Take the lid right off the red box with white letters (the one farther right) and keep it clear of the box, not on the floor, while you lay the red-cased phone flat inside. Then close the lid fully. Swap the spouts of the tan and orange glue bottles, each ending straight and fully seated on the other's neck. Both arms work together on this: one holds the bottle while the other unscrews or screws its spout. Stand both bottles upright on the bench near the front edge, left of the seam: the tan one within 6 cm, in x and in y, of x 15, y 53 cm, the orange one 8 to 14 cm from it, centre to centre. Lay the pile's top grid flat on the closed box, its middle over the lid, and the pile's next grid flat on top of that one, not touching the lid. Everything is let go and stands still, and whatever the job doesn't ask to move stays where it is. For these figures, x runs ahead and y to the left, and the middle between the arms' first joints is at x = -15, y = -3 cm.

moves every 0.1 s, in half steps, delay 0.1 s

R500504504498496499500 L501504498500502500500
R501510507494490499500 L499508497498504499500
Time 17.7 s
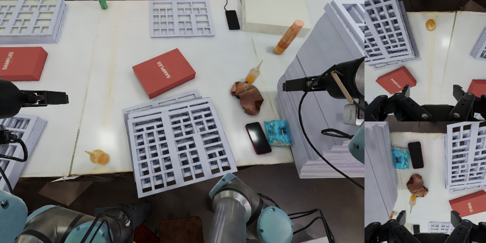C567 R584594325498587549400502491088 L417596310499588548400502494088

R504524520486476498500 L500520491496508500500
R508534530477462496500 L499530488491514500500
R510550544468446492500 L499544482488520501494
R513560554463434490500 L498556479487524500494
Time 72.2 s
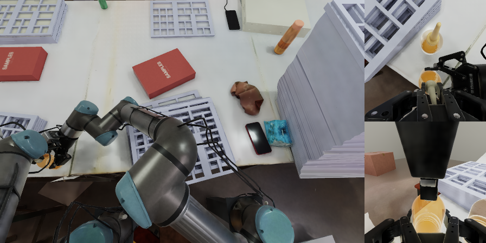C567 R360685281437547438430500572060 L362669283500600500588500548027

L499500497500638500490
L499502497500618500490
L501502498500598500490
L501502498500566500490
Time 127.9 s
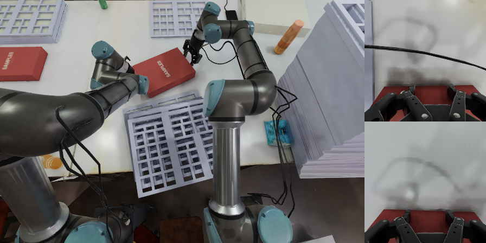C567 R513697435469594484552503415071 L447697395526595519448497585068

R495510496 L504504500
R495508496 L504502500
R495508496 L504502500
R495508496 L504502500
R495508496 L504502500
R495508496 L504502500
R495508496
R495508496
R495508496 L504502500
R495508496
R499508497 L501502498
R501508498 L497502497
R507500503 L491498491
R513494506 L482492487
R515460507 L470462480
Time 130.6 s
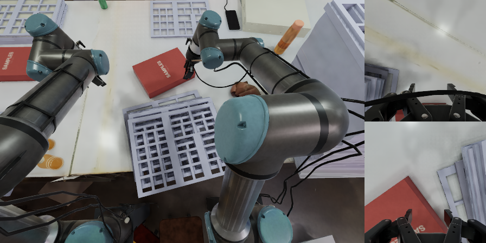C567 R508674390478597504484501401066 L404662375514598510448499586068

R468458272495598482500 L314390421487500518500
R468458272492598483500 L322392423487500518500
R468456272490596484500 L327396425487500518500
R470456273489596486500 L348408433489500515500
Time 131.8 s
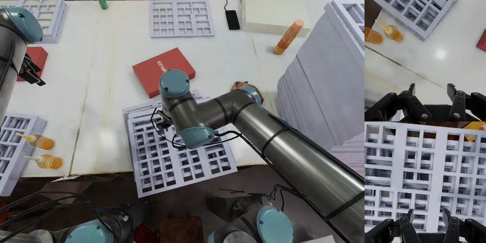C567 R496661314499600501405499468061 L364639358500600500449500586068

R490536407499510497500 L496496498
R494526442
R496518465
R499510482
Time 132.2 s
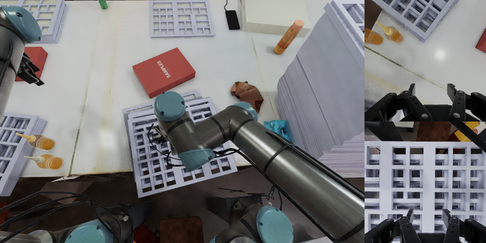C567 R495665302500600500403500474061 L363638358500600500449500586068

R500506491
R500502496
hold
hold
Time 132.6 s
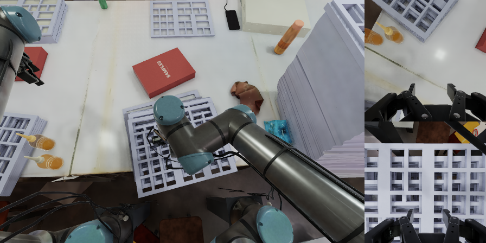C567 R495666300501600500403501474061 L363638358500600500449500586068

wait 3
R500514500
R499530502
R499552502
R499572502
R500578500
R500578500
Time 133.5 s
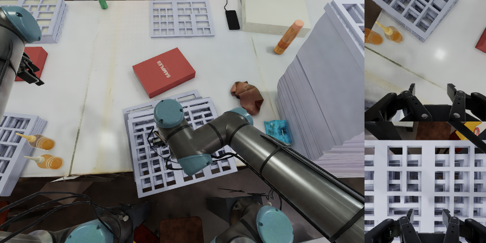C567 R494672300500600500403501474061 L363638358500600500449500586068

R500564500
R500550500
R500534500
R500520500
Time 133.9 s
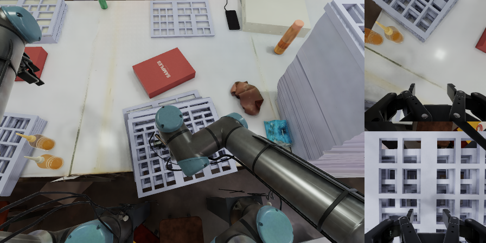C567 R494679300500600500403501474061 L363638358500600500449500586068

R500512500499502502460
R500508500499502502460
R500506500499502502460
hold
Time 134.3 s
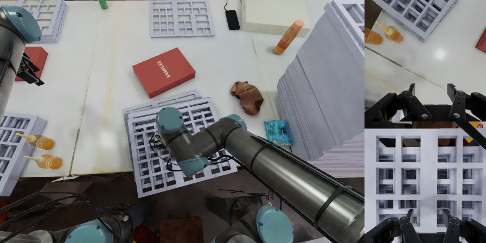C567 R494681300500600500403500475047 L363638358500600500449500586068

R500502500500500500460
R500502500500500500468
R500500500498500499468
R500500500498500499468
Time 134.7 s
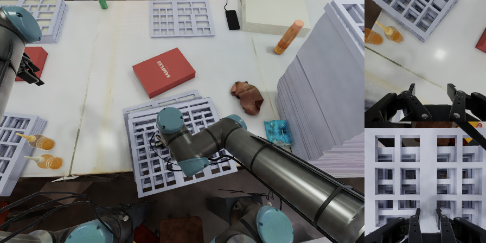C567 R494681300500600500403500475033 L363638358500600500449500586068

R500494500
R500488500
R500468500
R500448500
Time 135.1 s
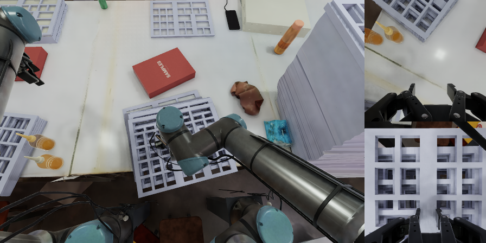C567 R495681300500600499403500475033 L363638358500600500449500586068

R494438528
R488434554
R479450605
R468468646
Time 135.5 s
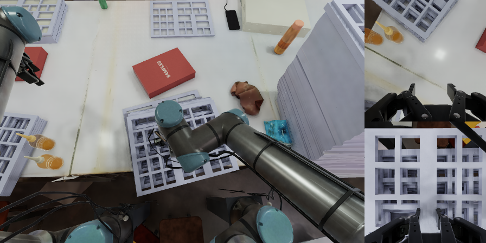C567 R494674304500600499403500475033 L363638358500600500449500586068

R463484677
R460494697502500501490
R458500707
R458502712
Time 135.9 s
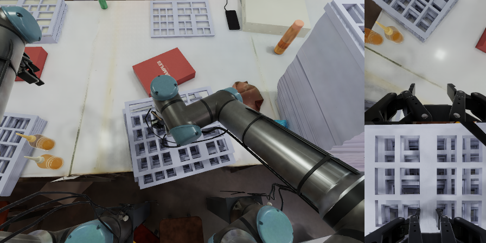C567 R489672325500600499403500475033 L363638358500600500449500586068

R457504714
R458504716
R458504716502498501490
R458506716
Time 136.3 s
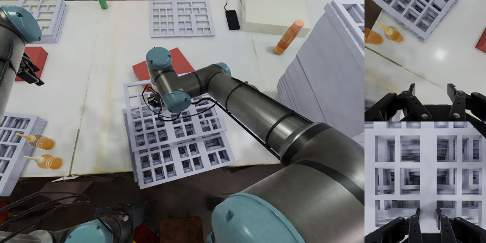C567 R485672348500600500403500475033 L363638358500600500449500586068

R456506715
R456506715
R457506714
R458506712
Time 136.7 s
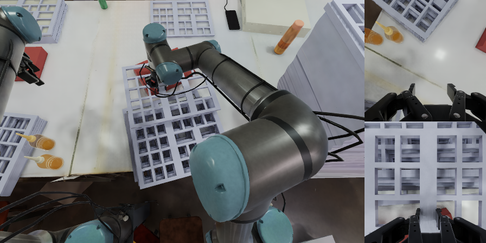C567 R479673377500600500403500475033 L363638358500600500449500586068

R462514694
R465520678
R471534645
R476544619
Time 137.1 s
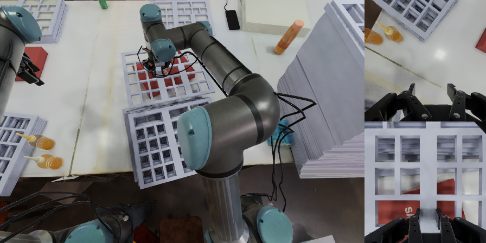C567 R474674398500600500403500475033 L363638358500600500449500586068

R482544587
R487542562
R491530538
R495518524
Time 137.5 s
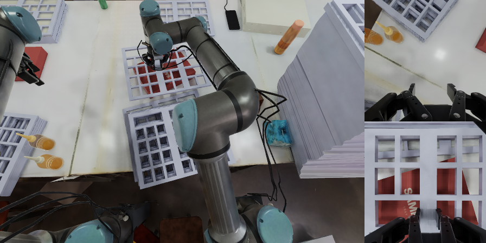C567 R472680410500600500403500475033 L363638358500600500449500586068

R497508512
R499504506
hold
hold
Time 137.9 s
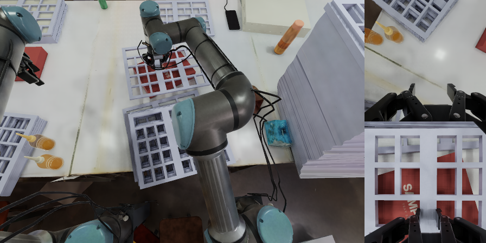C567 R472682412500600500403500475033 L363638358500600500449500586068

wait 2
R499502502
R499508502
R497520501
R498530499
R498534499
R499534497
